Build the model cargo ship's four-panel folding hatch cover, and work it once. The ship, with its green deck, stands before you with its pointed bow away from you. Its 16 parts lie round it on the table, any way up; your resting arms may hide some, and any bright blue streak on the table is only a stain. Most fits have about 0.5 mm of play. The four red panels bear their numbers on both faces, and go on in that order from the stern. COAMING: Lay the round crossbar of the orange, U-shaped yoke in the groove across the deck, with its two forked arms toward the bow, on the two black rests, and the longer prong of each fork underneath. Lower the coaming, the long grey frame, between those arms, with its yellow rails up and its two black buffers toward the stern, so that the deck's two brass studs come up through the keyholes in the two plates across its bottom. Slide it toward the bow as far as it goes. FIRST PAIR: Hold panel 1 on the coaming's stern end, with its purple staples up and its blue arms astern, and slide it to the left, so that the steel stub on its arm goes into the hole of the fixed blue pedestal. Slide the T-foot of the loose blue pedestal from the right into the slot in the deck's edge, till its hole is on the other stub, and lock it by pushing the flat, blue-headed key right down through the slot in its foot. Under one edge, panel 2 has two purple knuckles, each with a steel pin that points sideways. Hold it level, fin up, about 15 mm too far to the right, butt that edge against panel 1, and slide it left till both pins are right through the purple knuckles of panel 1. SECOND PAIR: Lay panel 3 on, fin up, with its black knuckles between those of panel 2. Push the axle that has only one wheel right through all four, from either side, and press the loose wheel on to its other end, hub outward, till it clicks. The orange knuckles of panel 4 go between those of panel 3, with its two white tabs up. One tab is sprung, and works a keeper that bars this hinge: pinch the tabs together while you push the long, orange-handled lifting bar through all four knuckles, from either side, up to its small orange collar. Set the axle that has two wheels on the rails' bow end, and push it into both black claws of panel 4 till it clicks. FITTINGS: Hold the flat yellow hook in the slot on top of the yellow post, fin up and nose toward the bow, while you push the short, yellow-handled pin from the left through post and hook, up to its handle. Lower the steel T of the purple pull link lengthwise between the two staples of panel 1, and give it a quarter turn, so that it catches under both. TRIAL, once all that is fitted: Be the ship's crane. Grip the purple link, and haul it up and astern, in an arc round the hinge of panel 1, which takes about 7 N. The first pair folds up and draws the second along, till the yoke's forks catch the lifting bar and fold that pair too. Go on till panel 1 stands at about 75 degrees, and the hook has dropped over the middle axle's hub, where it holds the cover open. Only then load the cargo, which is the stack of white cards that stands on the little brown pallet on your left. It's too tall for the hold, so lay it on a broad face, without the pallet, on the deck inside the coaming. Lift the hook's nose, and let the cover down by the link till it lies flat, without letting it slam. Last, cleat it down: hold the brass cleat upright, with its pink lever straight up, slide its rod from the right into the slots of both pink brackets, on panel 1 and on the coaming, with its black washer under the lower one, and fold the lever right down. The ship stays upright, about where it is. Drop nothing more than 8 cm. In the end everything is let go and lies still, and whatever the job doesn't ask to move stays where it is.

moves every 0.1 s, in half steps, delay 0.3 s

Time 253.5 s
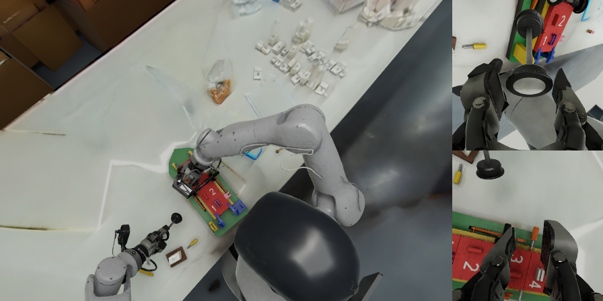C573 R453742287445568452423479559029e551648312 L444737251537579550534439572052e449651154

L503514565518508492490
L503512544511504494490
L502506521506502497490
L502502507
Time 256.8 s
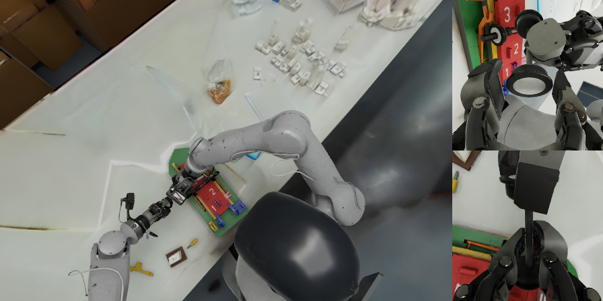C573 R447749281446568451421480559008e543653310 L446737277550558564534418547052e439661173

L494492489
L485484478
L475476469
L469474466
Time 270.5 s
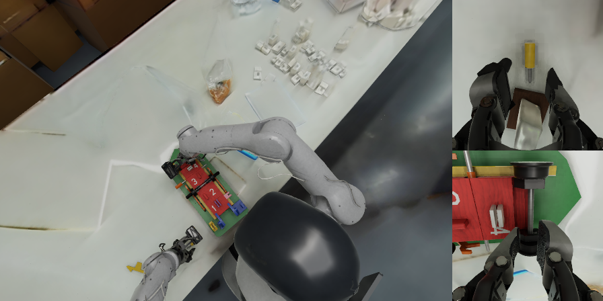C573 R455768324476597499437485576019e536664310 L465785229529591529570501429035e439670159

L503518503
L507534507
L512540508
L512538508
L510532507
L509528505
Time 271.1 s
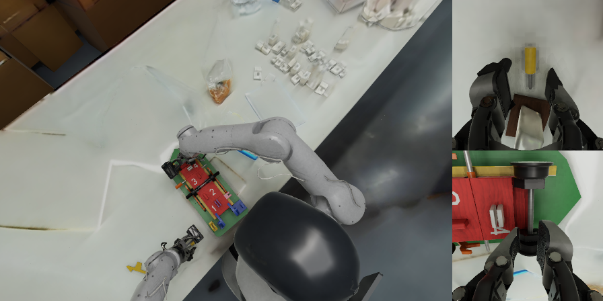C573 R455768324476597499437485576019e536664310 L466789230528591529570501429035e437672162

L504516504
L501506501
hold
hold
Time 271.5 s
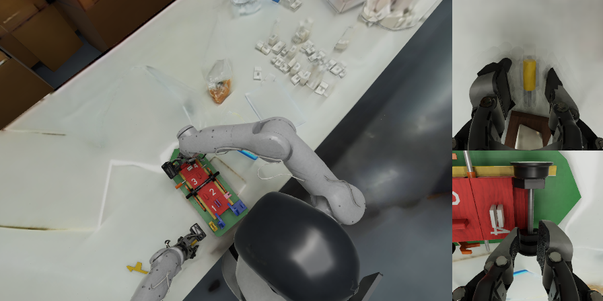C573 R455768324476597499437485576019e536664310 L468795232529591529570500429035e436674168

L500500500500500500465
L500502500500500500465
L500502500500500500478
L500500500500500500487
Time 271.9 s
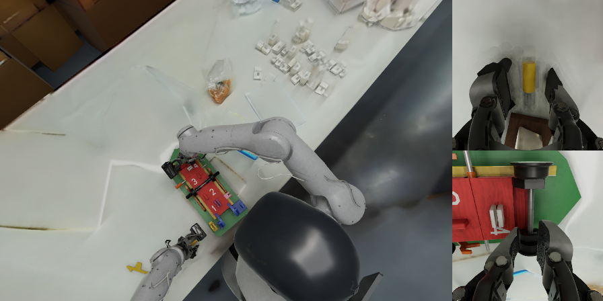C573 R455768324476597499437485576019e536664310 L468796232529591529570500429028e436675168

L500500500500500500487
L500500500500500500487
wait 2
L500484500
L500468500
L497456500
L497450500
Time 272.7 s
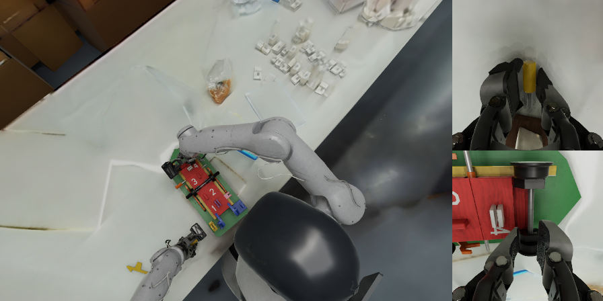C573 R455768324476597499437485576019e536664310 L468795232529591529570500429013e436674168

L489438501500494500490
L479430500500490500490
L439426501501472501490
L407426498501454501490
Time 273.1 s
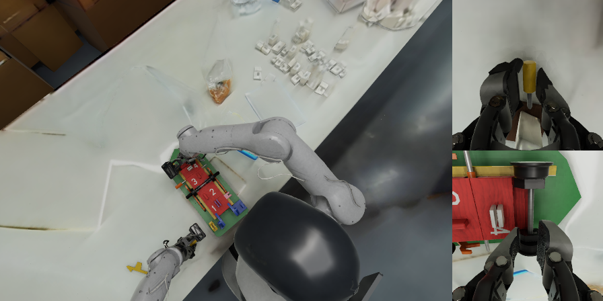C573 R455768324476597499437485576019e536664310 L468787232529591528570499429013e438670163

L381460497503442503490
L371492496503438503490
L379538490500442500490
L392566491500448500490
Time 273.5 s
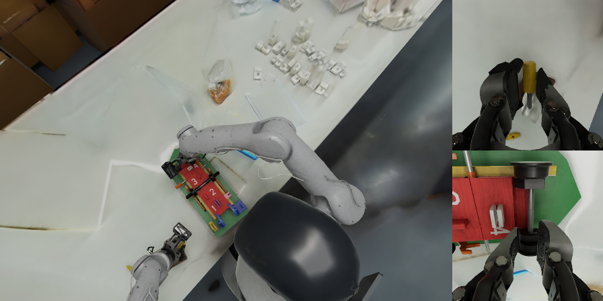C573 R455768324476597499437485576019e536664310 L454773232522591534585499448013e442666152

L424580488497462500490
L449580491497474500490
L477568495497488497490
L491560495
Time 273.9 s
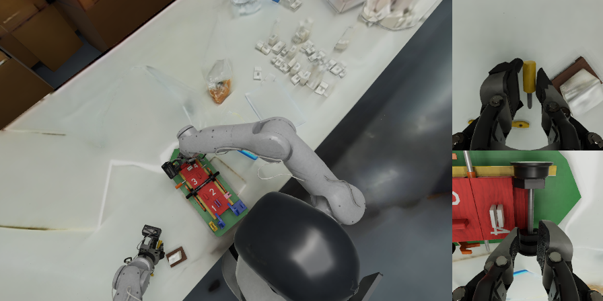C573 R455768324476597499437485576019e536664310 L430781233505591541599501485013e442669151

L500540497
L501526496
L500510500
hold
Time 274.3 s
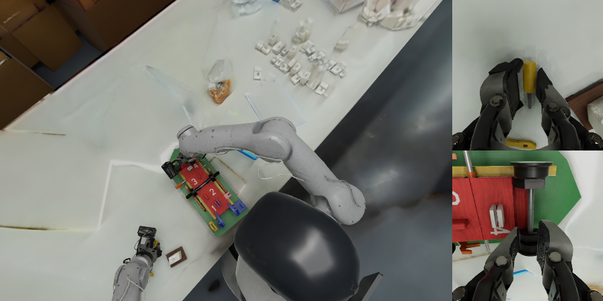C573 R455768324476597499437485576019e536664310 L425793232502591541600500493013e438673159

hold
hold
hold
Le498484523
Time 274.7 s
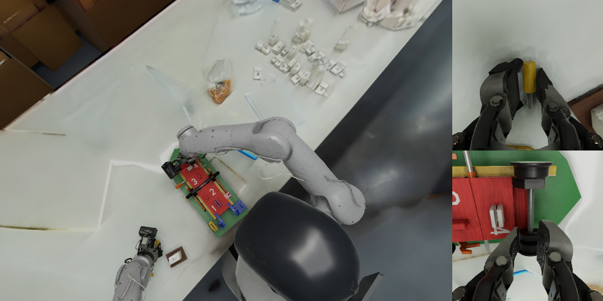C573 R455768324476597499437485576019e536664310 L425796232503591540600500493013e437673162

Le498466547
L498500496e498460561
L497500494e501462564
L498500493e506466565
L497500494e507470566
L498502493e510476569
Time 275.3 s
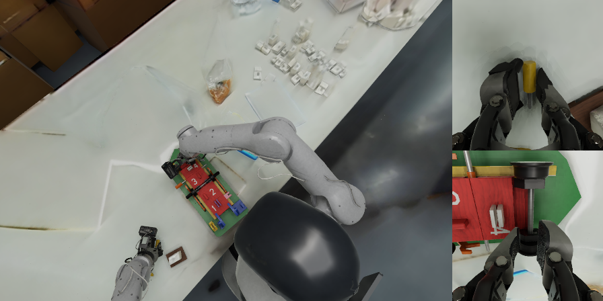C573 R455768324476597499437485576019e536664310 L426796233503591541600500494013e437668171

L500502494e512480570
L498500493e514484570
L500500494
L500502494
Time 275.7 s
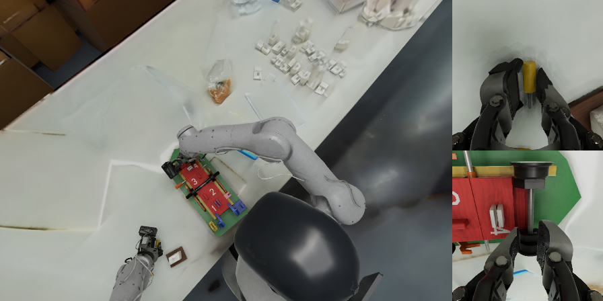C573 R455768324476597499437485576019e536664310 L425796233503591541600500494013e438663184

hold
hold
hold
hold
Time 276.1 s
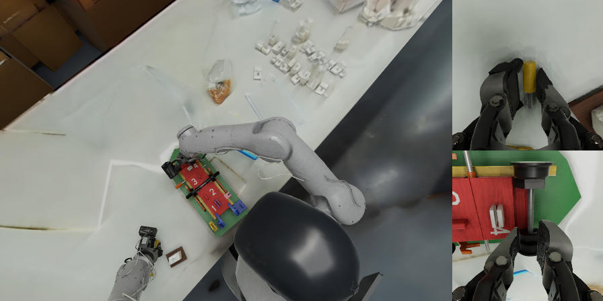C573 R455768324476597499437485576019e536664310 L425796232503591541600500493013e440661191

L500500497500498500519
L501500499500498500519
L500500500500500500516
hold
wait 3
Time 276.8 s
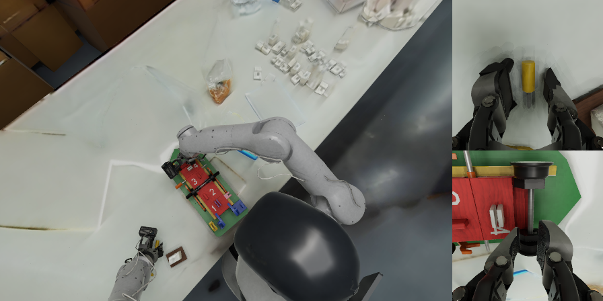C573 R455768324476597499437485576019e536664310 L425796232502591540600500494031e440661191

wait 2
L500484494
L499468486
L496458478499490499500
L496456472499482499500
L494472465494464497500
L491488459490448493500
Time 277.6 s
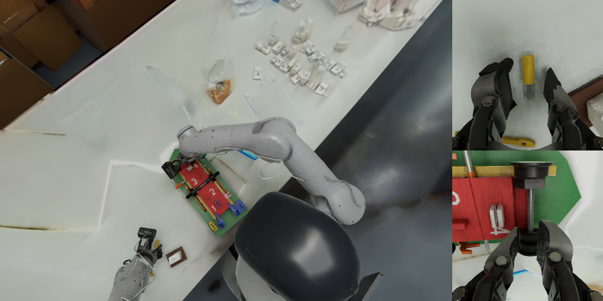C573 R455768324476597499437485576019e536664310 L425792230502592540600500495032e441658189

L495494455490440491500
L494494454488438492500
L497494453487438491500
L497494456490438491500
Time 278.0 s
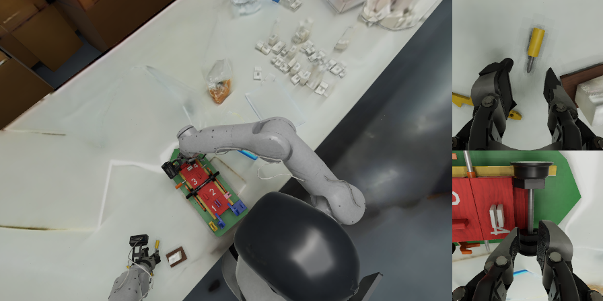C573 R455768324476597499437485576019e536664310 L423787224494594535597497524032e443652184

L495494455490436491500
L495496455488436492500
L495496458488440492500
L498496460490442491500
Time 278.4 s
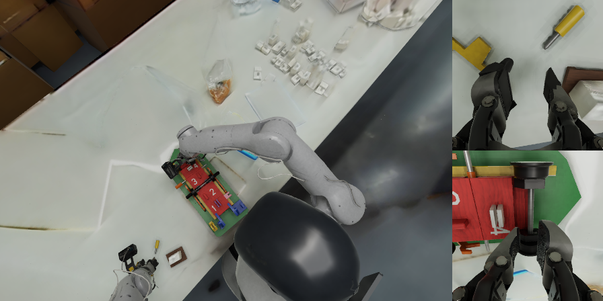C573 R455768324476597499437485576019e536664310 L420786215487597522576496565032e444650180

L496494466493450493500
L495494473494460495500
L496498480496472496500
L498498487497482497500
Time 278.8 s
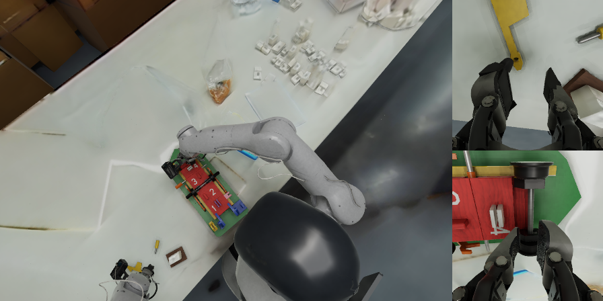C573 R455768324476597499437485576019e536664310 L417786206486599507541499591032e445649176

L500498494499490499500
hold
hold
hold
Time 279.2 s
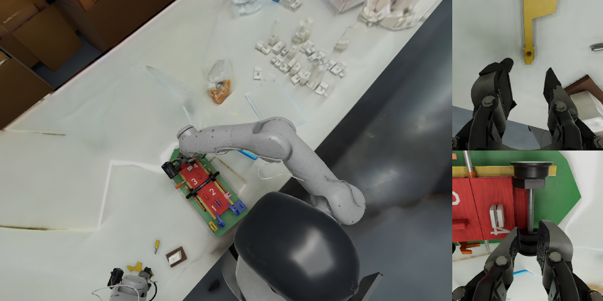C573 R455768324476597499437485576019e536664310 L416786202488599502523501597032e445649174

L499518501500500503494
L497536503500500506494
L503544500
L503542500500500503500
L500536500
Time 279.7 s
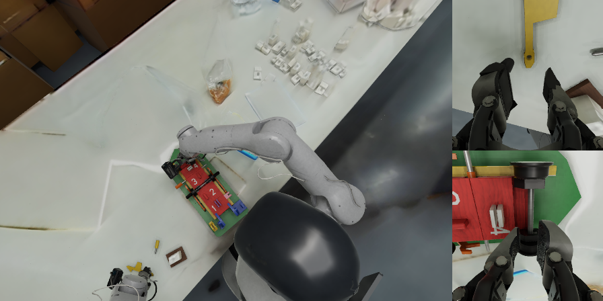C573 R455768324476597499437485576019e536664310 L415788202486599502523501597029e444650174

L501532499
L500518500
L501506499
hold
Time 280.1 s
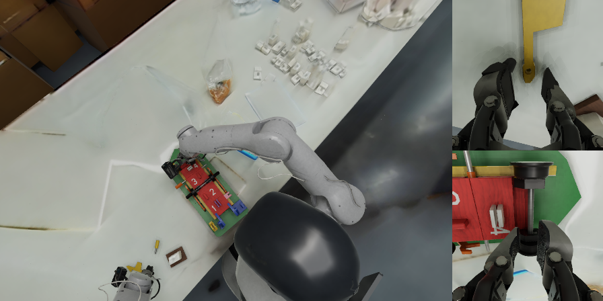C573 R455768324476597499437485576019e536664310 L415795203484599502523502597026e441656176

hold
L500502500500502500494
L500502500500502500494
L500502500499500499487
L500502500499500499488
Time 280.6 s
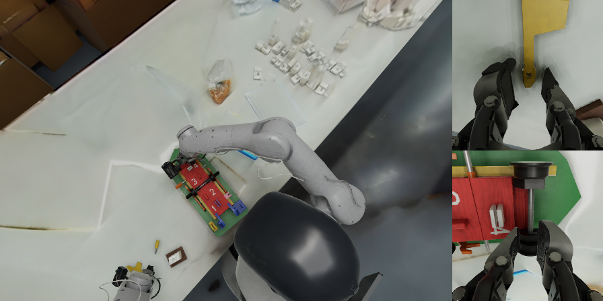C573 R455768324476597499437485576019e536664310 L415797203484599502523502597025e440658176

L501502501500500500490
L503502500500500500492
L503502500500500500495
L503502500501500499495
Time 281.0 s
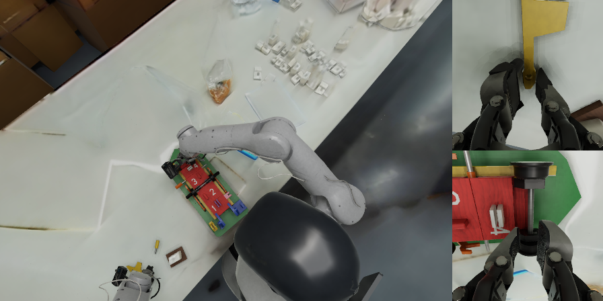C573 R455768324476597499437485576019e536664310 L415797203484599502523502597013e440658176

L503502500501500499504
hold
hold
hold
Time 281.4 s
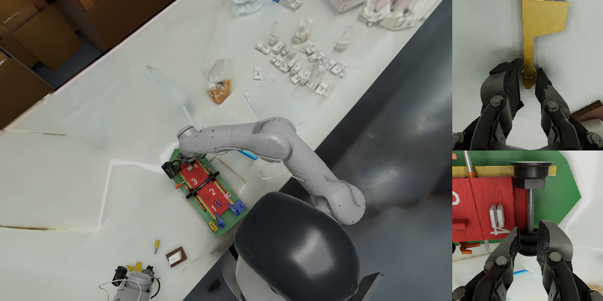C573 R455768324476597499437485576019e536664310 L415797203484599502523501597012e440658176

L503486500
L504472498
L501458499
L500452500
L499458501
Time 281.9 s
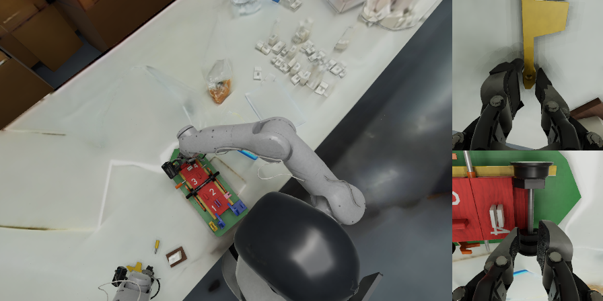C573 R455768324476597499437485576019e536664310 L415795203484599503523501597012e441657176

L500468500
L501484499
L501496499
hold
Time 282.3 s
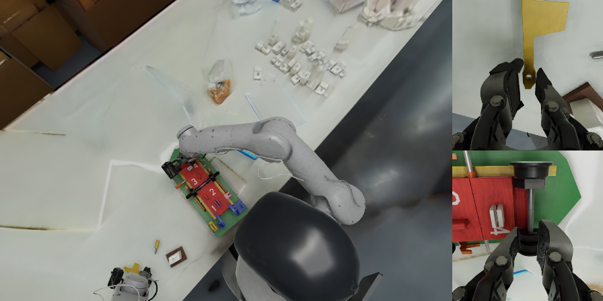C573 R455768324476597499437485576019e536664310 L415787203484599503523501597012e444650174

hold
R510494495493500507523 L512490514504504496500
R519486491484500515523 L523480529510506492500
R539470487472498528514 L538464556519510488500
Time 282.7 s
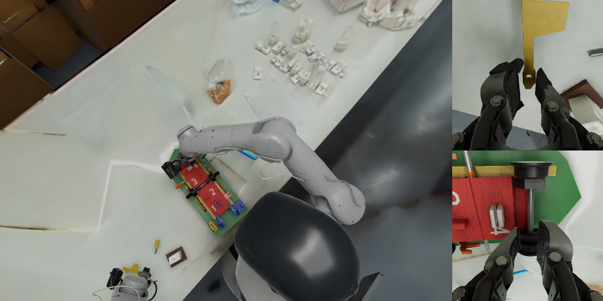C573 R455768324476597499437485576019e537663311 L415786203484599503523501597012e445649173

R552458482461498540500 L553452576526514480500
R564452480452500543500 L562444592532516477500
R567452480450502546500 L565442600536518479500
R569452481450502546500 L571446603537518477500
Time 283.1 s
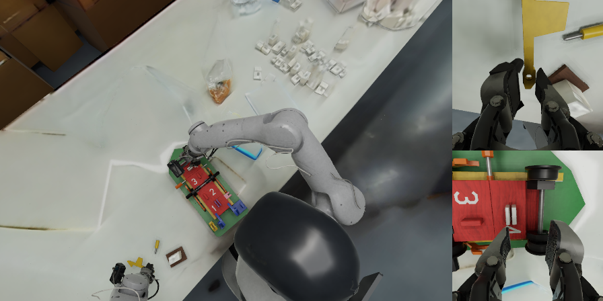C573 R459765320461591484437487577041e546660317 L422781211493599513528489595012e447647171

R569454481450500546500 L573450604536518476500
R567454480450500546500 L573454607537518474500
R569458481450500543500 L573456607537520474500
R533476473460502531500 L574462606537520474500
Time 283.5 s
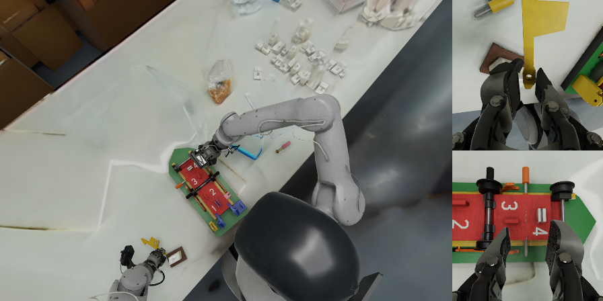C573 R470755313436562456439493579041e571663332 L436769231512592537535461585012e448646165

R497492465473502521500 L577464606537518474500
R478500461488498510500 L578468604536518473500
R477508471 L578470604537520471500
R484504485 L575478601536520473500
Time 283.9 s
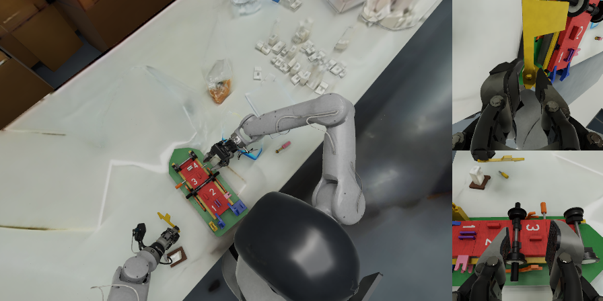C573 R477748307423527442440500580041e585675338 L452758253534575557536433565012e444653166

R494502495 L574486600534520474500
L565492583529516477500
L555498570523514481500
L538500548516510488500
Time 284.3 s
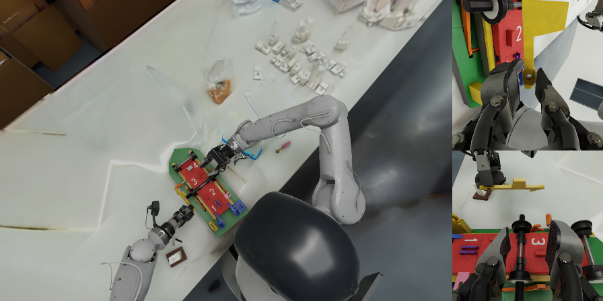C573 R474748302423523440439501579041e582677338 L467751274555549568529413539012e438664177

L524502533510506492500
L511500515504502496500
L506500505
hold
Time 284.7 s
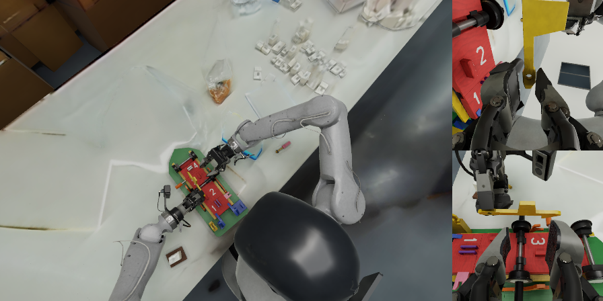C573 R474748302423523440439501579041e582677338 L477749287566531569521405523012e436674189

hold
R487502488501504499500
R475506477503506494500
R474506466
R473506470
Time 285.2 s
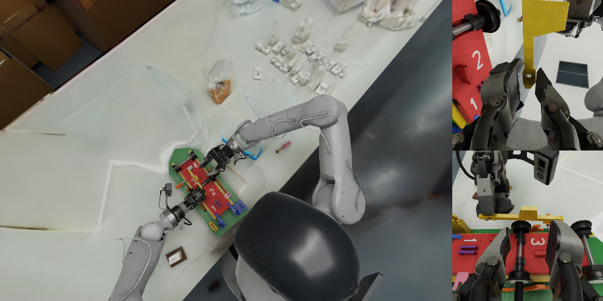C573 R473749302422523441440501580041e581677338 L477749288566530569520405522012e436675190

R475508474
R478510480
R490506488
R498502496
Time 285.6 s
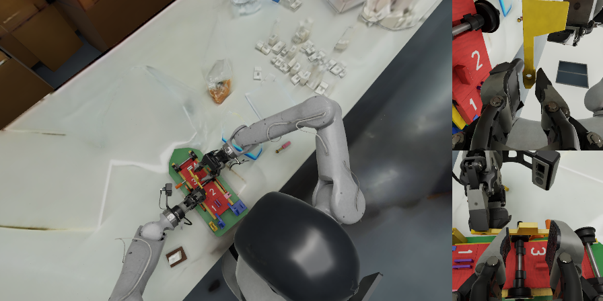C573 R468750297422525443441502581041e577677338 L478749288566530569520404522012e436675190

hold
hold
R501502499501500499494
R501500499501500499494
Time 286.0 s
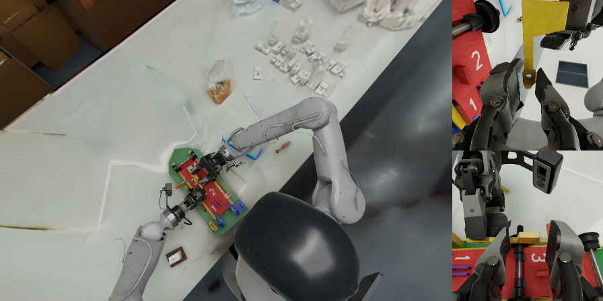C573 R466751296422525443441502581041e574678337 L478749288566529569520404522012e436676190

R501500499500500500487
R500500500500500500487
R500500500500500500487
R500500500500500500487
R500500500500500500487
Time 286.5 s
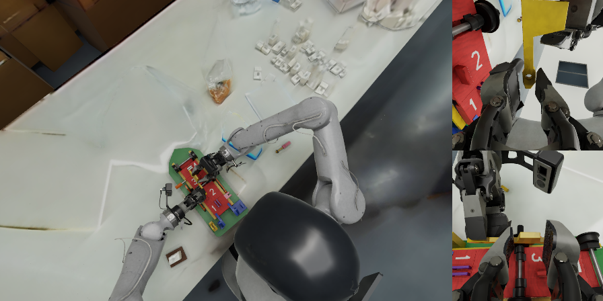C573 R466751295422526443441502581030e574677337 L478749288566529569520404522012e436676191

R500500500500500500494
R500500500500500500494
R500500500500500500494
R500502500500500500504
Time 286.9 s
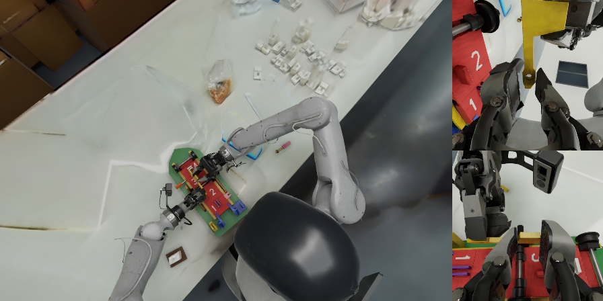C573 R466751295422526443441502581024e574677337 L478749288566529569520404522012e436676191

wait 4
L500500500500500500518
L500500500500500500518
L500500500500500500513
hold
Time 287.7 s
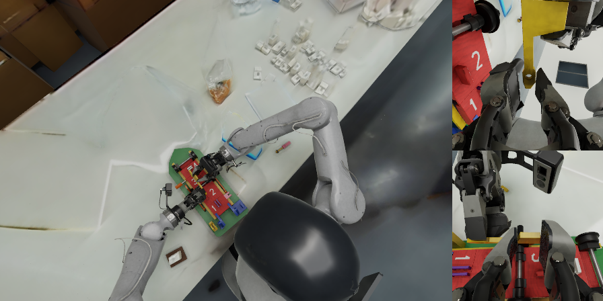C573 R466751295422526443441502581024e574678337 L478749288566529569520404522014e436676191

L491496489
L479490478e494504465
L466488469e494504454
L462486465
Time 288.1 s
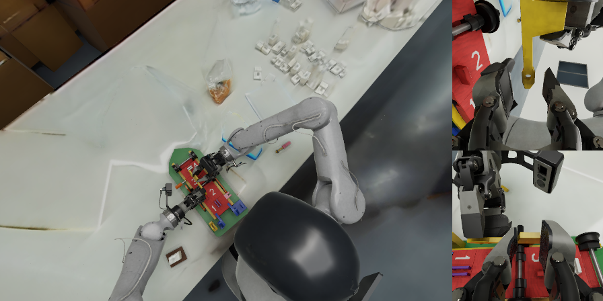C573 R466751295422526443441502581024e574678337 L477749288566529569520404522029e436676190

L468488470
L472492477
L484496488
L493500496
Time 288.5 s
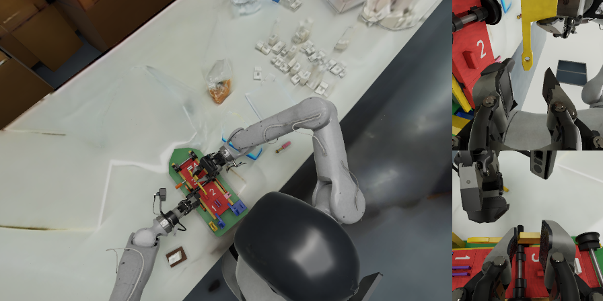C573 R466751295422526443441502581024e574678337 L472746282567529569520404522029e435676183

hold
hold
R505504480503500497500 L488510489495506506505
R509506457504498493500 L479518481488514513505
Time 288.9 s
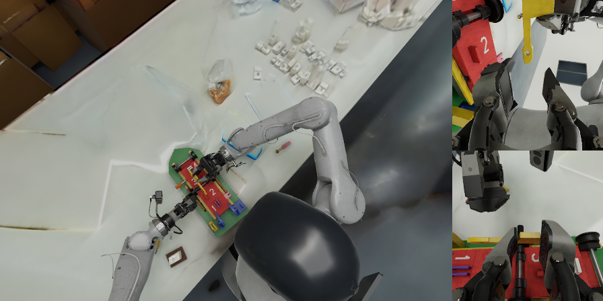C573 R466751295422526443441502581024e574677337 L469746280566529569520404522029e435675180

R520510416509496487500 L462532468479524526500
R525516390515496484500 L450542457473532535500
R531518366515492481500 L437548450469536542500
R531516363515492481500 L434550448468538544500
R526522386511492485500 L434550448468540544500
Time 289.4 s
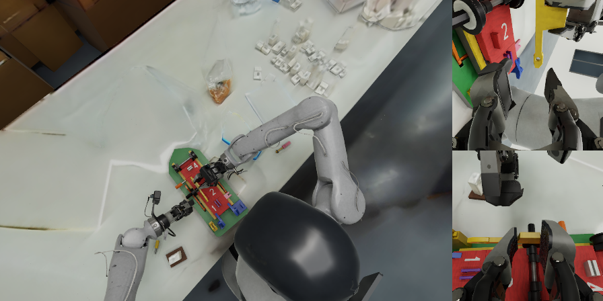C573 R468754285424535445442500581024e572675336 L465751274570545555535411529033e436672184

R522530411507492490500 L435552446465540544500
R512536454504496493500 L434552445465540544500
R507534477 L434550445465540544500
R501520496 L434550445465540544500
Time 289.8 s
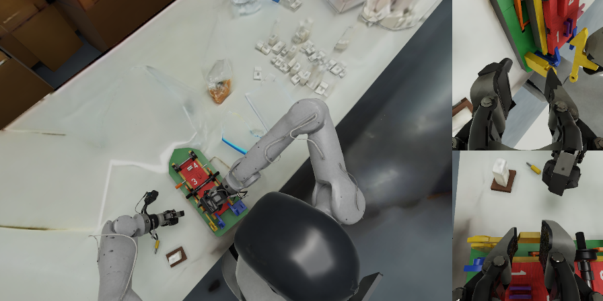C573 R473759263430549447439499579024e564670333 L454763263562575522568434532033e439667194

R501510499 L435550446465540544500
L437550445465540541500
L439548445466538540500
L448542453470532535500
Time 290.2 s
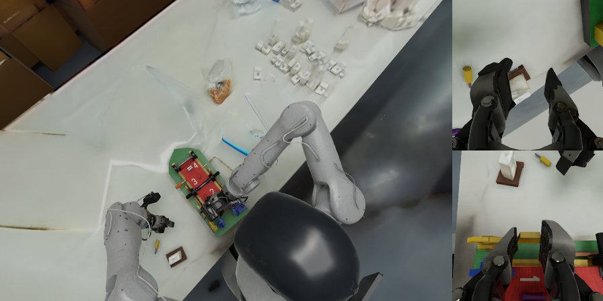C573 R475764259432551447438500579024e559673332 L441774251536592486592467520033e444666208

L460534461474528528500
L473526470482520519500
L484518479489512512500
L491508489495506506500
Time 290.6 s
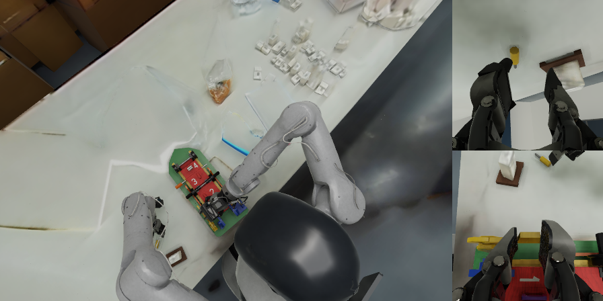C573 R475764259432551447438500579024e559673332 L429784240503592460600496500033e449668219

L497504494
hold
hold
hold
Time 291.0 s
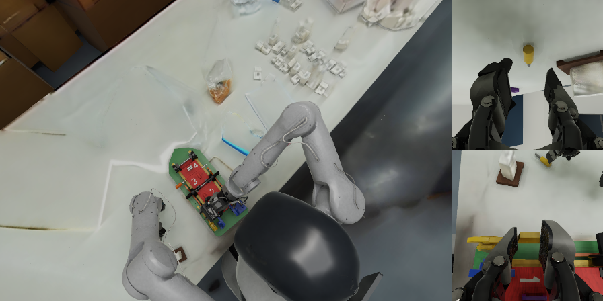C573 R475764259432551447438500578024e559673332 L426787236493589454600503492033e452671223

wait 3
L498516493500500500494
L498530485500500500494
L498536479
L496536478
L496530480
L498524485
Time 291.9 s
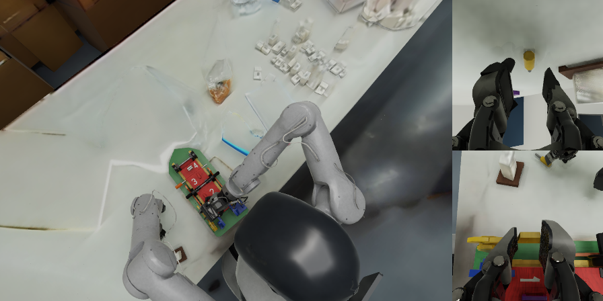C573 R475764259432551447438500578024e559673332 L425791234493589454600504491029e451673223

L498514493
L498504496
hold
hold
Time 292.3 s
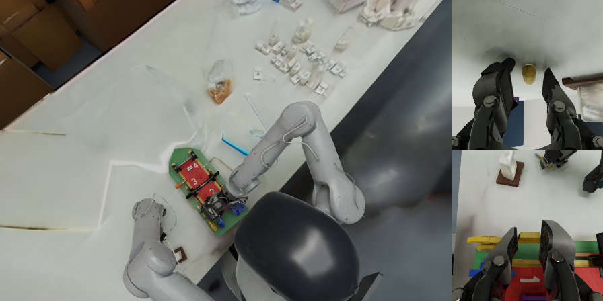C573 R475764259432551447438500578024e559673332 L425797231493588454600504491028e450676223

L501502499500500500472
L501502499500500500472
L501502499500500500484
L500500500500500500487
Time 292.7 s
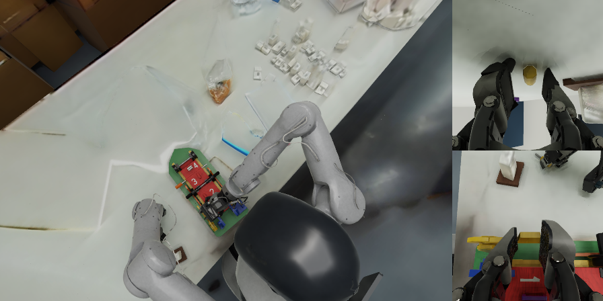C573 R475764259432551447438500578024e559673332 L425797231493588454600504492022e450676223

L500500500500500500487
L501502499501500499487
hold
hold
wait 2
